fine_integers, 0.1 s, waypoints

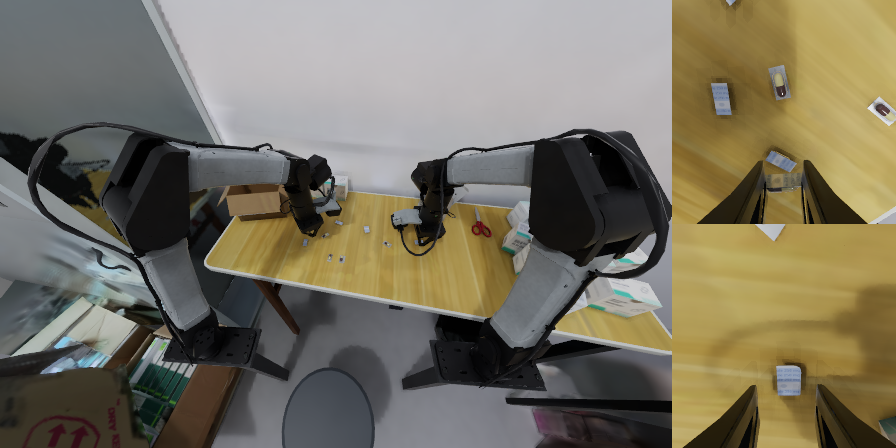R 316 -228 33, -2 -1 -100, 100 1 -2, 38. L 311 110 61, 9 -5 -99, -85 -52 -5, 25. Camera -83 -11 553, 65 7 -76, 7 -100 -4
31586,-22830,3307,-22043,-22223,314,3759,31141,10971,6076,-27298,15423,-1614,2482

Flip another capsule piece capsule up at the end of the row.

31985,-22803,2307,-22118,-22273,180,3780,27150,10704,6076,-22358,19237,2929,2048
